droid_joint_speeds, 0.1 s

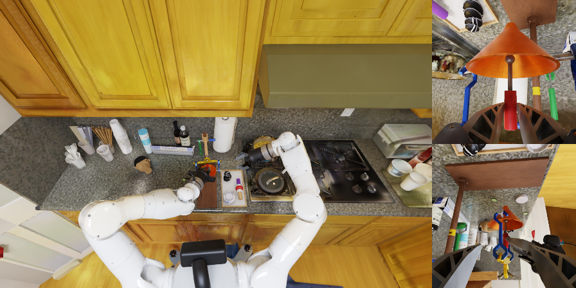R joints 37 -46 -44 -54 -96 -4 -86, 516 -182 287, 10 80 -59, -99 14 1, 52. L joints -58 -66 50 -126 34 16 -35, 527 -17 248, 86 -31 -41, 36 93 3, 13. Camera -87 -37 1111, 67 -4 -74, -6 -100 -1

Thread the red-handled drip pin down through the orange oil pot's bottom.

[0.00, 0.00, 0.00, 0.00, 0.00, 0.00, 0.00, 0.33, 0.07, -0.03, 0.04, -0.01, 0.06, 0.09, -0.01, 1.00]
